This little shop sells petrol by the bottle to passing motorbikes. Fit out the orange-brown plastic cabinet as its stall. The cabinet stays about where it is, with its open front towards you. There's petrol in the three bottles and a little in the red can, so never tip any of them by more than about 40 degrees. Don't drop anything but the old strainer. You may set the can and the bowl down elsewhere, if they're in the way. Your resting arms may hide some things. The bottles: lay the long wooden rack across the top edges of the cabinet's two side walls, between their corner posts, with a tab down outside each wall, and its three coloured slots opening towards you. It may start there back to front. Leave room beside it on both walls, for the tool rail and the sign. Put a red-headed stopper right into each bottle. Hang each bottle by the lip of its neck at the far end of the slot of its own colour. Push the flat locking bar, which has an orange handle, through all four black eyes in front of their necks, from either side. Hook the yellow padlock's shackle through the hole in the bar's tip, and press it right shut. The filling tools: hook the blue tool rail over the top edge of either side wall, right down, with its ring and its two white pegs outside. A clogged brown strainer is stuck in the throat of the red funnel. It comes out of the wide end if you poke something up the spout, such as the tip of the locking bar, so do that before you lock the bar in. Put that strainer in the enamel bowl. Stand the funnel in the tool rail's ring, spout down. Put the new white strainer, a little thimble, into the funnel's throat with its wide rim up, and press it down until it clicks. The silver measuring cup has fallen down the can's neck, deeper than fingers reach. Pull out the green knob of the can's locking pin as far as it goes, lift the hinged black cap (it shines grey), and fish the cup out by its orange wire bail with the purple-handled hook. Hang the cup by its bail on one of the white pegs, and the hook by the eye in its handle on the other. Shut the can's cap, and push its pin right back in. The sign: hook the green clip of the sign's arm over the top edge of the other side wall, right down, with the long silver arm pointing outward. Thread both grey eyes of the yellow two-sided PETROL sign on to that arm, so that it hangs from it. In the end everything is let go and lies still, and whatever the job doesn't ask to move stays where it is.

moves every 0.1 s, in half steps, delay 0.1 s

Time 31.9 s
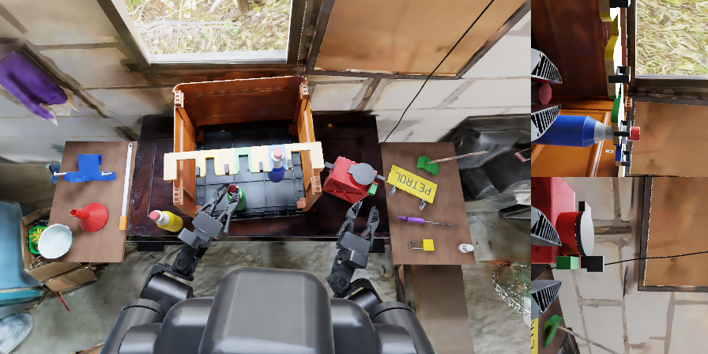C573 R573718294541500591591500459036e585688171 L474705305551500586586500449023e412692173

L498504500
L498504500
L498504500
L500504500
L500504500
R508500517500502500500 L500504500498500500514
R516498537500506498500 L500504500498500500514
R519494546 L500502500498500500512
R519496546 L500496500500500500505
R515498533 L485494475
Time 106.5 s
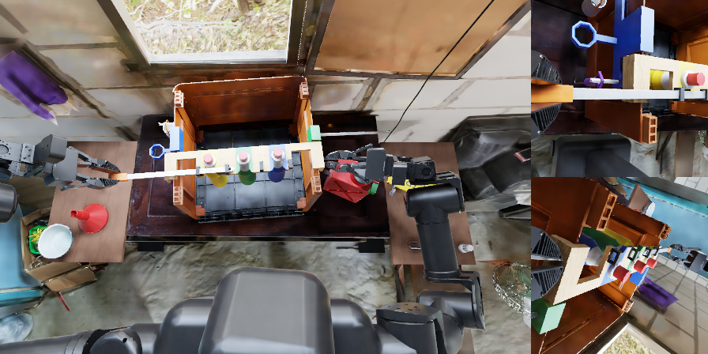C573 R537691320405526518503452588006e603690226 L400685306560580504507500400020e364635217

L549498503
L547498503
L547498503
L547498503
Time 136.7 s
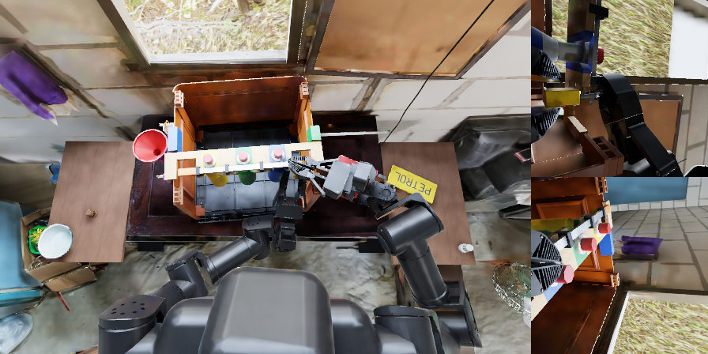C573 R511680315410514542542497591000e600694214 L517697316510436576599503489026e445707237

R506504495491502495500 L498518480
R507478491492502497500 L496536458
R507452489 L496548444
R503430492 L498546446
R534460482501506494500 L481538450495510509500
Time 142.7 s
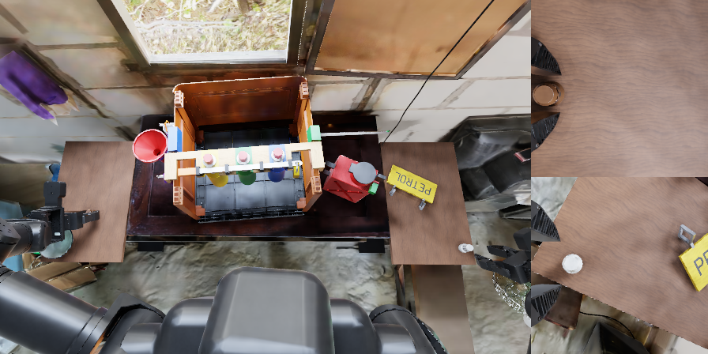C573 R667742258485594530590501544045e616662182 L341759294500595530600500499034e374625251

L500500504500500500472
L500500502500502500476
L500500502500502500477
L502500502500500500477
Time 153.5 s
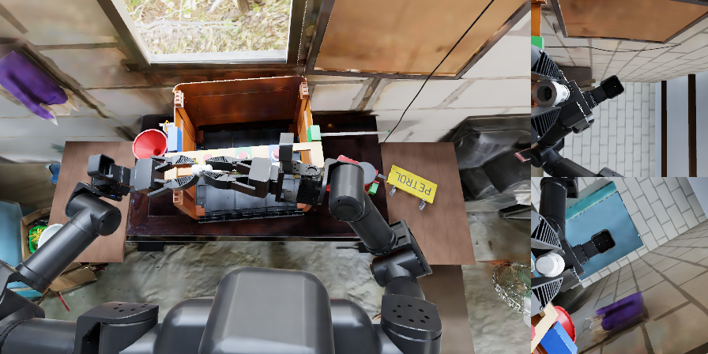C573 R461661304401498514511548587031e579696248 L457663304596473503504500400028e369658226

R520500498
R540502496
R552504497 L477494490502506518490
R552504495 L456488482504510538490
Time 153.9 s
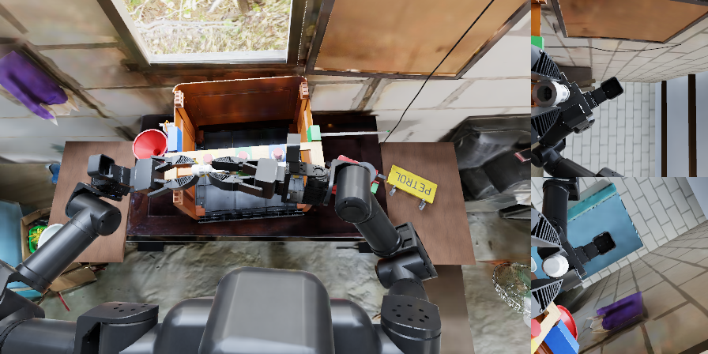C573 R465661303401498514511548587033e583696247 L456663303597475503503500400028e368656226

R552502495 L438488486510512557490
R552502495 L434498487513514567490
R568504499504506504500 L431508497517510573490
R585506501509512505500 L432516505519506572490
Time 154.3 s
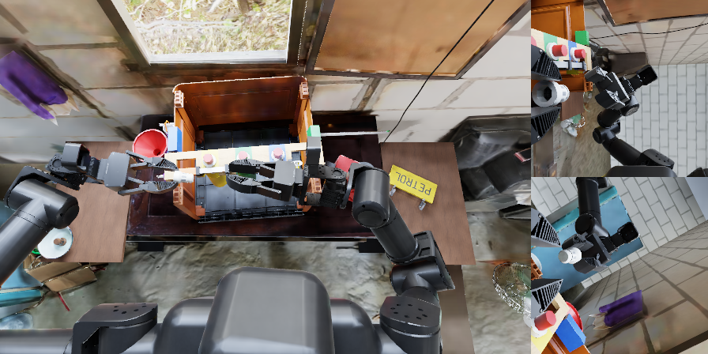C573 R476661301401497514511548587033e591694240 L444664300598516493493505400028e365635224

R605514519511520507500 L433520515521506570490
R616518534515526511500e535500394 L434522523523506568490
R625528542513522505515e529494409 L439520536523506564490e509456511
R626532537510516501515 L444520540518506560490e510458523
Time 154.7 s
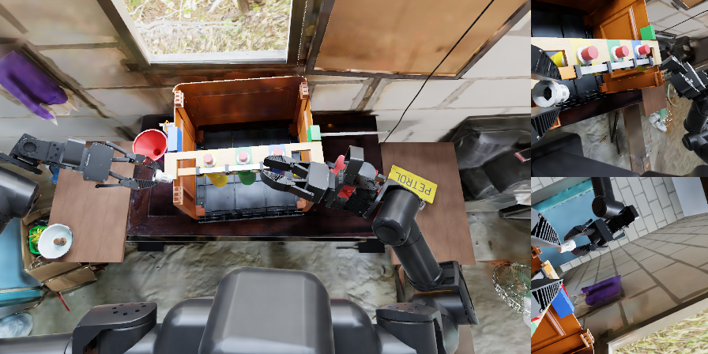C573 R497663306404489526520540590035e601692223 L430670303577563496484513402028e366621223

R632536537508512495525 L451522549514510557490
R631544527505506491518 L458518557513512553490
R637548520505504487523 L463518572510516555490
R638554516505504487516 L462518584506518558490
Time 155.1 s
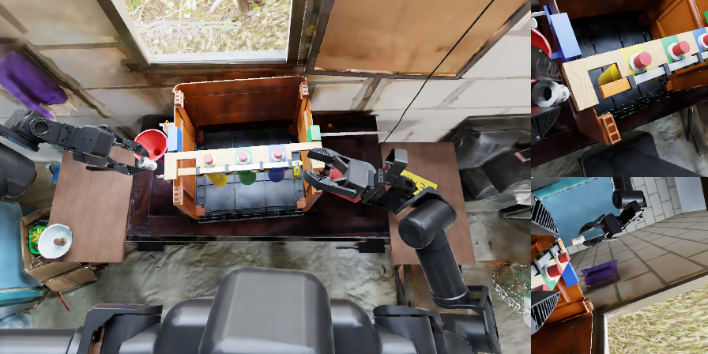C573 R523669311405490530525534591060e607687213 L419674314545589500471515405028e371611232

R638566508505504485521e513482467 L473524593498524557490
R637574504503504486515e505490473 L482532596491526553490
R635580500505504485519 L495548565490522539490
R631588499504504483513 L499560532492514523490
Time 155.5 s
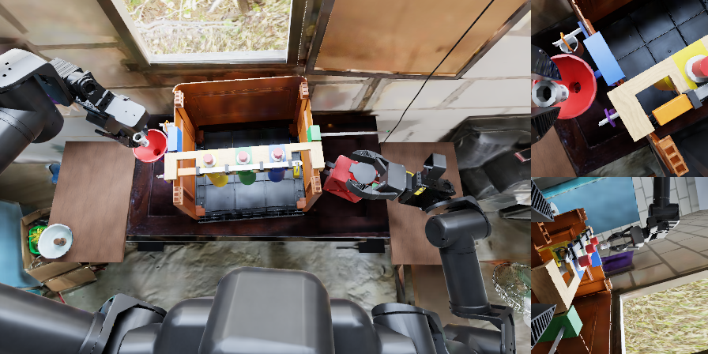C573 R550682311405497530528527592083e611683207 L414679332507600494453499412028e387597254

R622596496504504483508 L499540510495506509490e513518529
R616598494506506483500 L502512504e499512508
R602604496509506485500
R592608495509506485500e477528527
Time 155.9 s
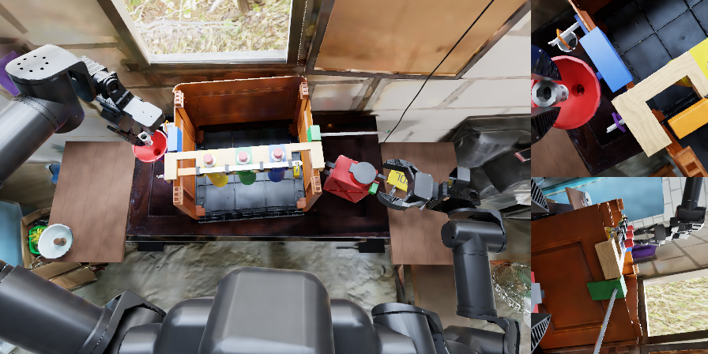C573 R573701309405507531532517593094e611683207 L414686334500600491449493414028e392600262

R568614501511510485500
R549614507514512484500
R503590514513510489500
R470560523509510493500
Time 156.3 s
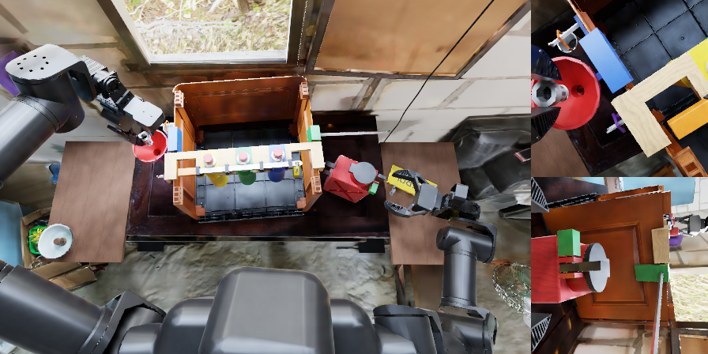C573 R585723310409515538539504592094e605690213 L414685334500600491449493414028e392600262

R473526515506504495500
R490508503
hold
hold
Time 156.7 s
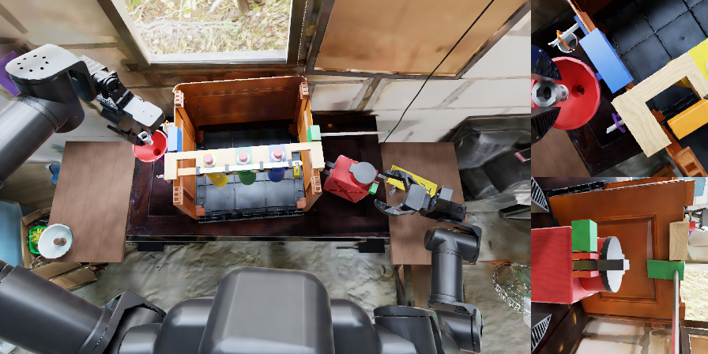C573 R581728312410516541542500591094e601693214 L414685334500600491449493414028e392600262

hold
R487502509 L498520498502500500490
R472502517 L498538498
R460504520502498500500 L497550494502500500490
R458504518 L497552494504500500490
R458504518 L497552492
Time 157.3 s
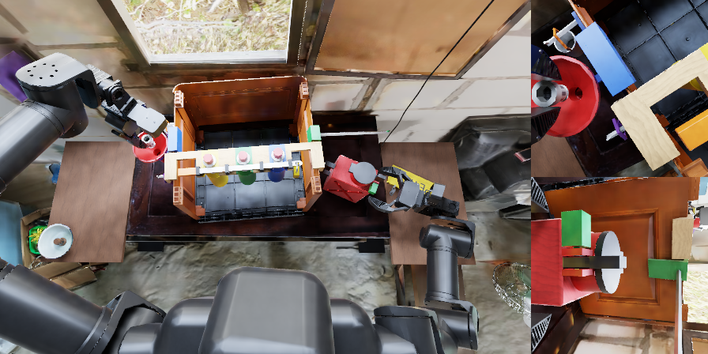C573 R576729315410516541542499591094e600694215 L413692335501600494449495414028e391601262

R458506518 L499552492502500498490
R467506513 L499540494
R477504508 L499528494
R488502505500500500460 L502522498
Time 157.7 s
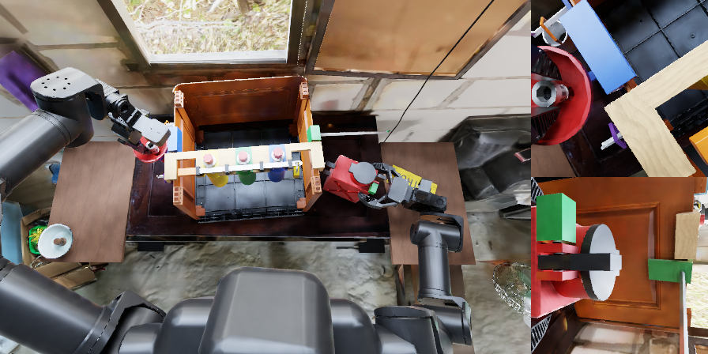C573 R569730318410516541541499591094e598696217 L413701334502600496450497414028e390604263

R494500501500500500460 L502522496
R498500500500500500460 L502522496
R500500500500500500460 L500524498
R500500500500500500460 L500514498500502500514
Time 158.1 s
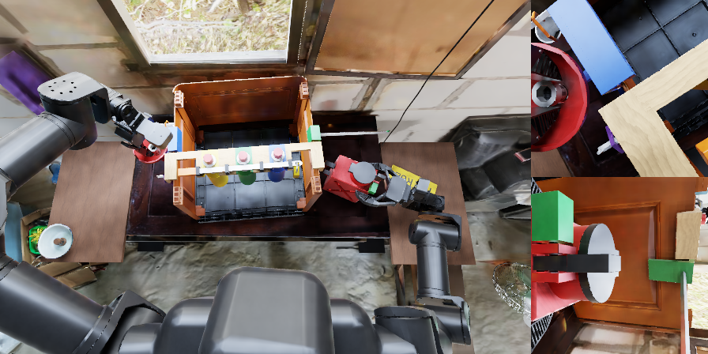C573 R568730319410516541541499591088e597696217 L413705334502600496450498414028e390605263

R500500500500500500460 L500506498500502500508
R500494500 L500502498500500500506
R500490500
R500486500 L502494502
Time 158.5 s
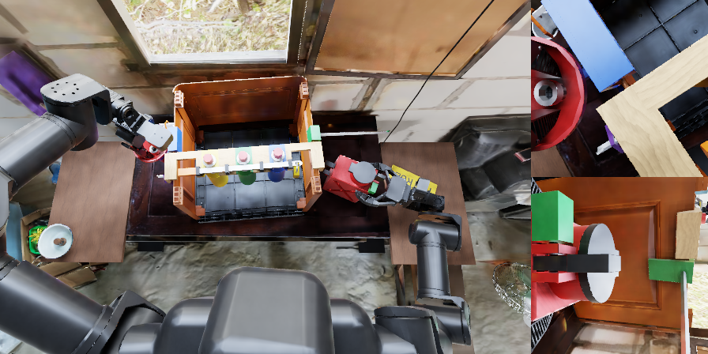C573 R568730319410516541541500591088e598696216 L413706334501600496449497414034e390606264

R500482500 L500486502
R500476502 L498480502
R502472504 L498478502
R503474506 L500486502500500500474
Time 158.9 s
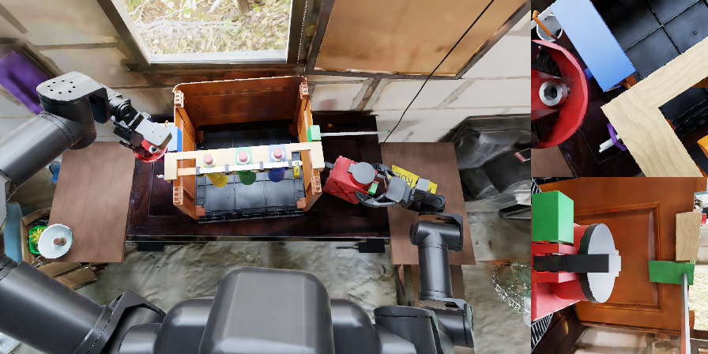C573 R567729318410518540541501591088e598695215 L412703334501600496449497414034e390605263

R503480508 L502492502500500500474
R503482506 L502496502500500500480e494506499
R503482506 L502498502500500500494e494506497
R503482506
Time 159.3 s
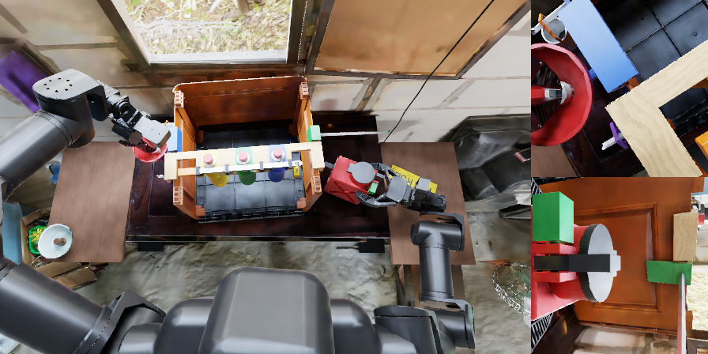C573 R568729318410518540541501591088e599695215 L412702334501600496449497414008e389605263

R503482506
R503482506
R503488506
R500492504
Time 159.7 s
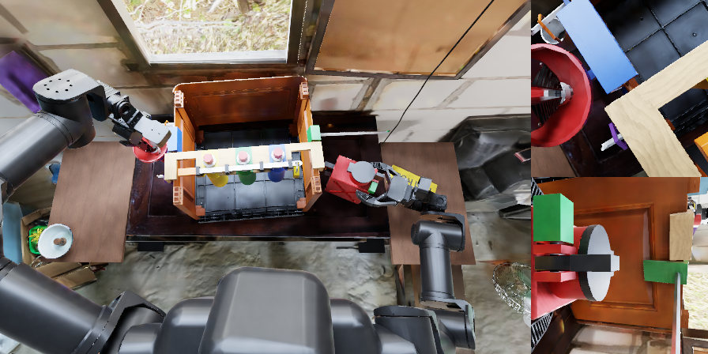C573 R568727318410517541541500591088e599695215 L412702334501600496449497414007e389606263

R500494504
R500496502
R500496502
R500496502 L500508498
R500496502 L500514498
R500496502 L502520496
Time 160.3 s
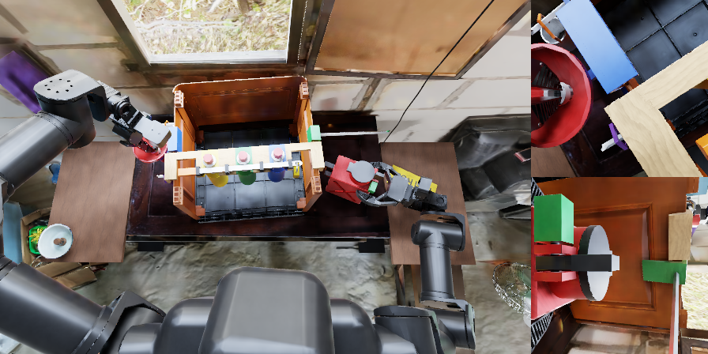C573 R568727318410517541541500591088e599695215 L412703334501600496449497414007e389606263

R500496502 L502520496
R500496502 L500520496
L497520494
L497518494
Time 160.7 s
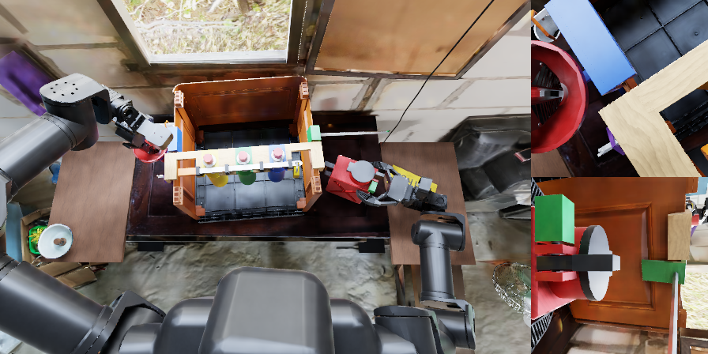C573 R568727318410516541541500591088e599695215 L413705334501600496449497414007e389607263

L500512496
L499516494
L500500500
hold
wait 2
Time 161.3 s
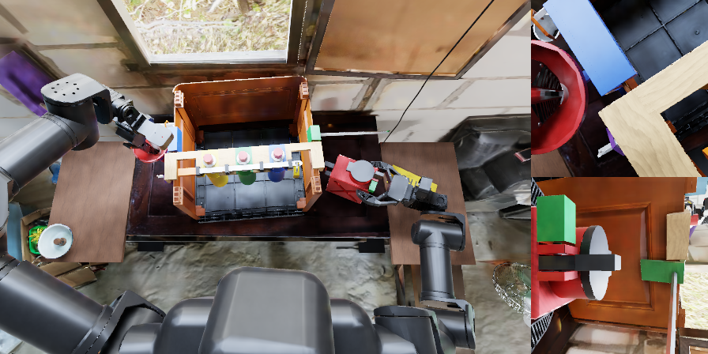C573 R568726319410516541541499591088e599695215 L413706334501600496449497414005e389607264

hold
R498500498502504504490 L498466500
R494500497505510510490 L498432500
R483502490505522512490 L497408508
R476504484505530512490 L497406508
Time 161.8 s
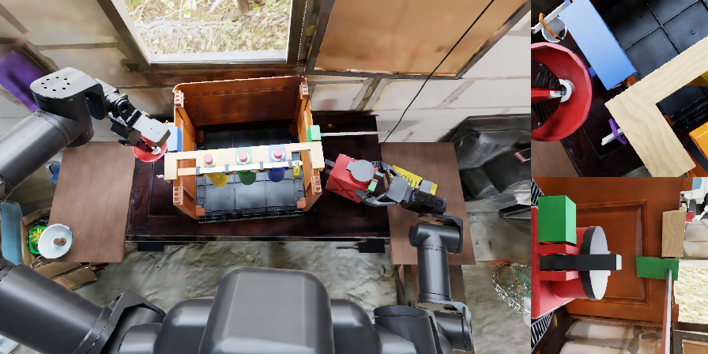C573 R567726319412512547547498588088e596696211 L412698334501600494449495414005e388605261

R470502477505536510490 L471438487504500498528
R467504475505542508490 L446470463504500498528e450508441
R463502470502544504490 L417498436502500500540
R461500470502546502490 L408502427502500498540
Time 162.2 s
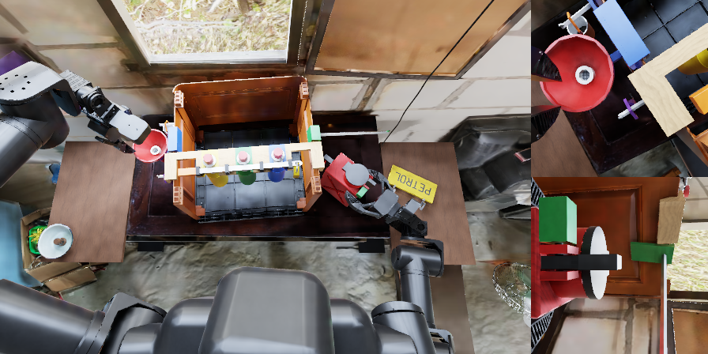C573 R563726317430505571571499571088e586699195 L404688329501600496449497414031e383604253

R461498472500546502490 L423500437500500498540
R461500472500544502490 L443498456502500498540
R459500474500538500490e455480438 L474494481502500500532
R459502476500534500490e473478451 L493496495502500500520
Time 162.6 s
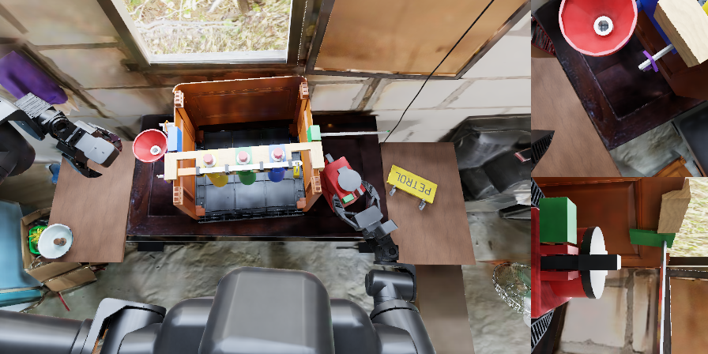C573 R558726313459504591591499542088e571698178 L390689317502600496449497414080e373609240

R464504480500522500490 L502496502502500500509
R468508483500516502490
R479510490500508500490e513492493
R483512492e540490500
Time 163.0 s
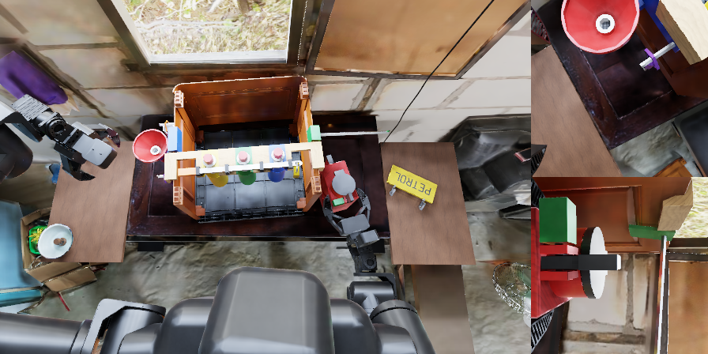C573 R554726310475503597597499525088e566696172 L389689317502600496449498414095e373610239

R485514493
R485518493
R487516493e526494503
R487516493e526494501
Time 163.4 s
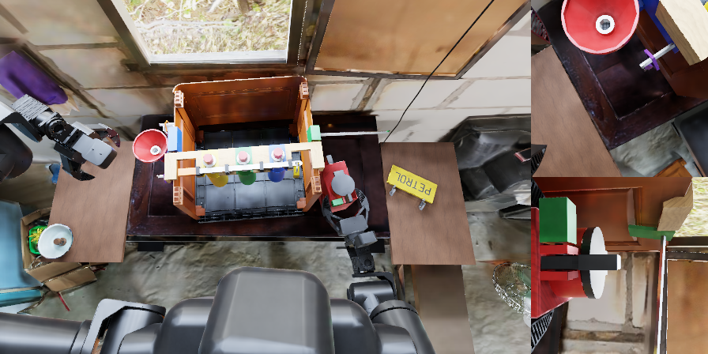C573 R554727310476502597597499524088e571695173 L389688317502600497449498414095e373610239

R487516493
R487516493
R487516493
R487516493
R489516493
R489516493
R489514493
R489514493
R489514493
R489514493
R489514493
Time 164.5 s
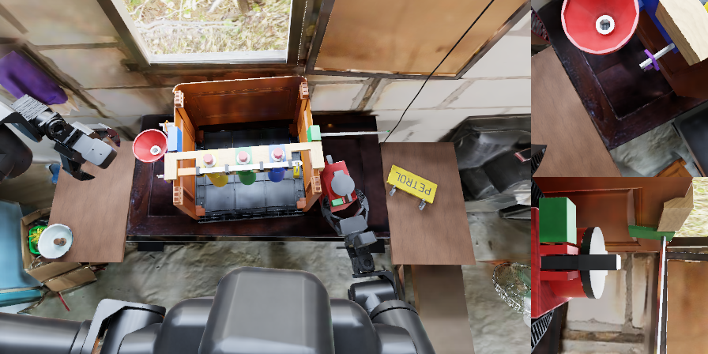C573 R553727310476502597597499524088e574695173 L389688317502600497449498414095e372610239

R493514495
R496510496
R498508498
R498508498
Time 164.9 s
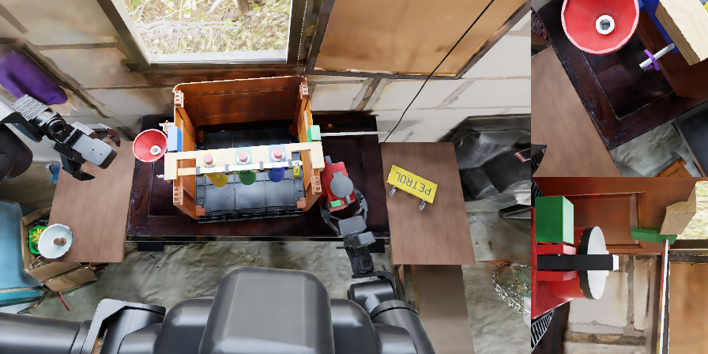C573 R552727310475502597597499525088e574694173 L389688317502600497449498414095e372610239

R500504498498500498514
R500502500498500498507
R500502500498500500506e531492505
Re537490506
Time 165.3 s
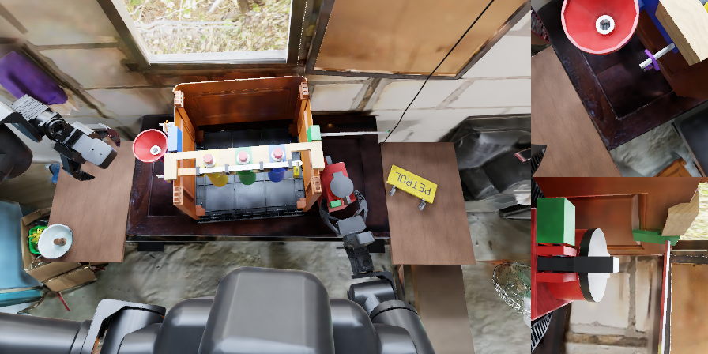C573 R552728310475504597597499525092e575694173 L389688317502600497449498414095e372610239

R506498479
R514500460
R519502452
R519500452
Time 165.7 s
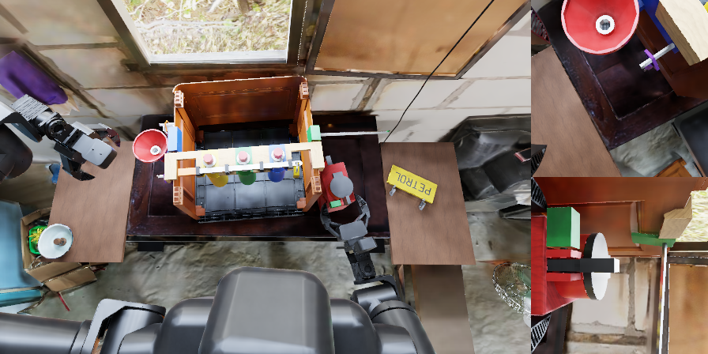C573 R553727305475503597597499525094e579691171 L389688317502600497449498414095e372610239

R519498452e517468472
R519500452e519468474
R526504475493484493500
R536508496489466487500
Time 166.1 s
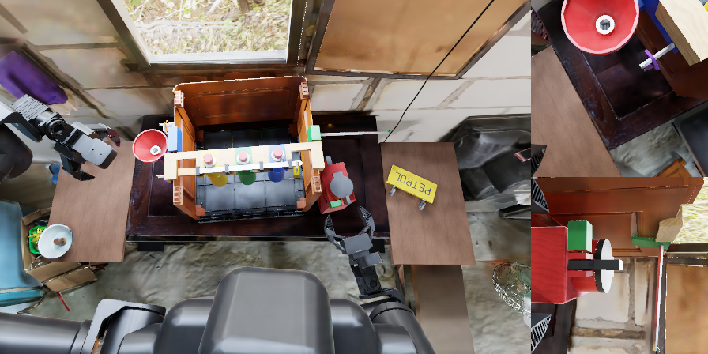C573 R555727295472505596596499528094e584684167 L389688317502600497449498414095e372610239

R563510526486454479500
R580524538481448474500
R594528551479450470500
R598534554477456468500
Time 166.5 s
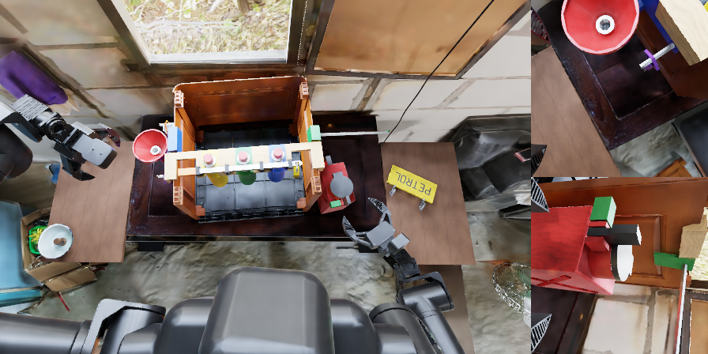C573 R566732299442522579580493560094e605676179 L389688317502600497449498414095e372610239

R600538556474462466500e565474606
R602540556472464465500e547478610
R598536554470472463500
R596536551470476459500
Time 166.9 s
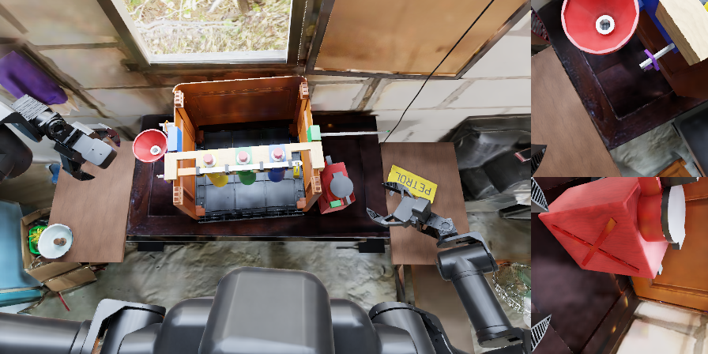C573 R584741308431551551556492583094e618670201 L389688317502600497449498414095e372610239

R587530543467480457500
R585526544469486457500
R577514544469492455500
R573510541467496453500
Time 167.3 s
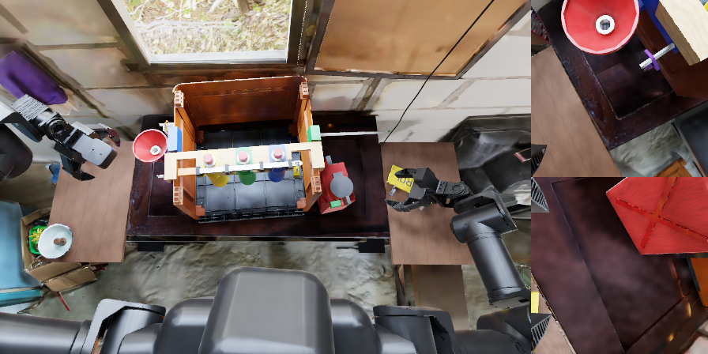C573 R602749314447581525542499591094e622666220 L389688317502600497449498414095e372610239

R565496542469498451500
R558492540471500451500
R550488535471502449500
R547486531469504449500
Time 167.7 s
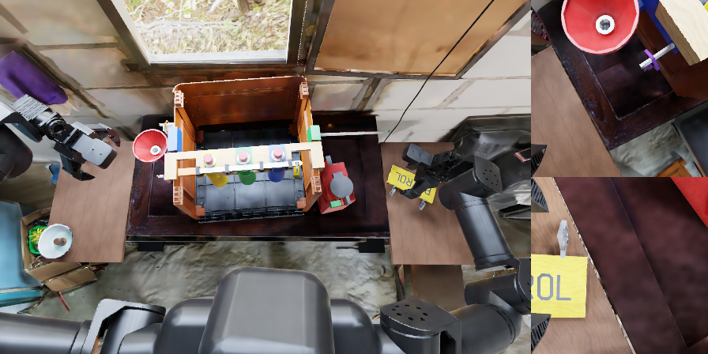C573 R617750320481598502542507590094e618667236 L389688317502600497449498414095e372610239

R529498525476502460500
R518510518483504472500
R509510505492502485500
R500502504
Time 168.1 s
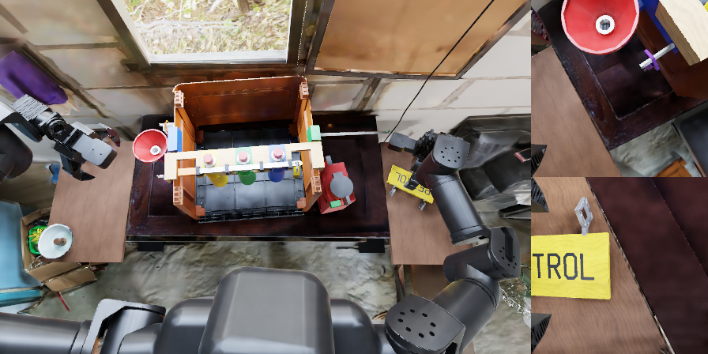C573 R622750323507599485546510588094e611669249 L389688317502600497449498414095e372610239

R504498502
R504500502
hold
hold
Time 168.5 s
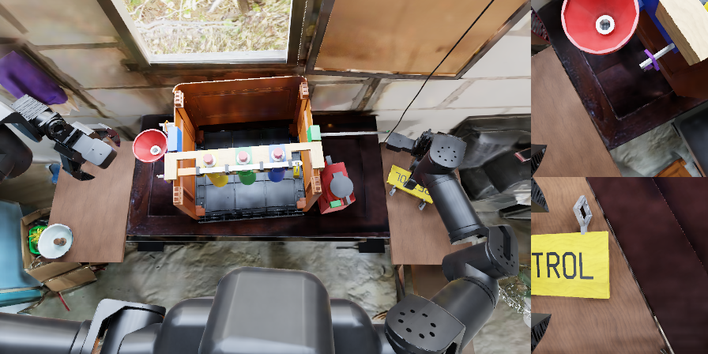C573 R623750324508599485546509588094e610670250 L389688317502600497449498414095e372610239

hold
R502522500500500500494
R502542500502498500494
R499556494500498500495
R501556490
R501542492
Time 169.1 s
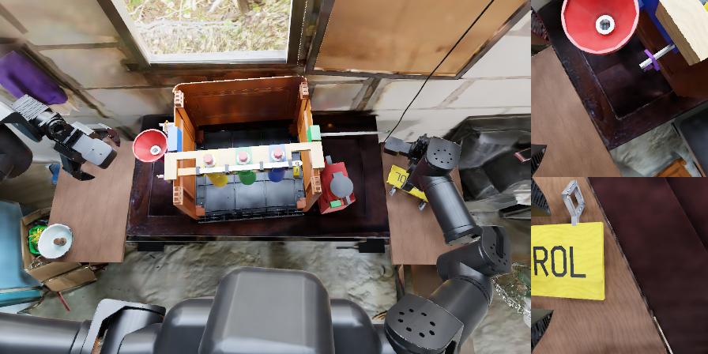C573 R623758324509599487545508589088e608672250 L389688317502600497449498414095e372610239

R501526492
R498512498
R496506498
R496502500500500502495
